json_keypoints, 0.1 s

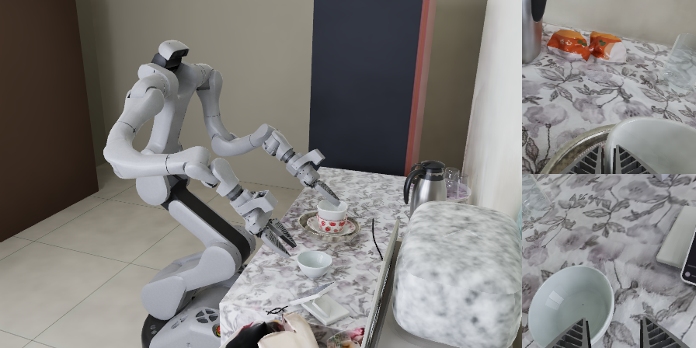R 467 -365 114, 65 19 -74, -4 -96 -28, 40. L 520 26 129, 81 -14 -57, -1 -97 23, 7. Base. Camera 914 -1663 865, -36 87 -34, 92 39 0
{"right": {"points": [389.0, -387.8, 202.7, 468.0, -336.6, 122.5, 465.7, -394.0, 105.8]}, "left": {"points": [422.4, 42.7, 197.4, 519.8, 12.7, 132.6, 519.9, 39.4, 126.2]}, "base": [0.0, 0.0, 0.000]}

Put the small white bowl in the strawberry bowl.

{"right": {"points": [388.9, -387.8, 202.7, 468.0, -336.4, 122.6, 465.7, -394.3, 105.8]}, "left": {"points": [422.8, 42.7, 191.0, 520.1, 5.5, 127.9, 520.5, 45.9, 118.3]}, "base": [0.0, -0.1, 0.000]}
